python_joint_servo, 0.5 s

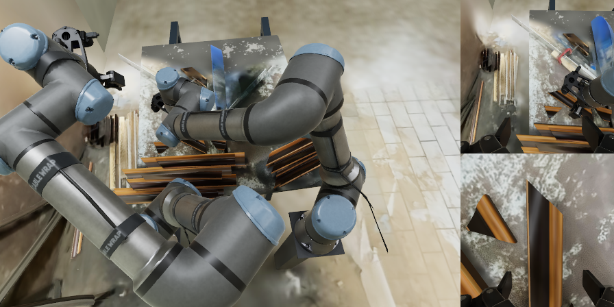R joints -32 -118 -97 -55 90 2, 449 173 58, 1 0 -100, 82 -57 0, 87. L joints -44 -52 -111 -86 69 40, 371 334 420, 47 -2 -88, 2 -100 3, 87. Camera -186 19 1003, 47 -3 -88, -9 -100 -2
right.servo_j([-0.565, -2.065, -1.686, -0.962, 1.568, 0.027])
right.gripper.move(0.087)
left.servo_j([-0.767, -0.911, -1.944, -1.509, 1.212, 0.706])
left.gripper.move(0.087)

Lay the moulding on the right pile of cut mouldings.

right.servo_j([-0.567, -2.102, -1.700, -0.915, 1.570, 0.025])
right.gripper.move(0.074)
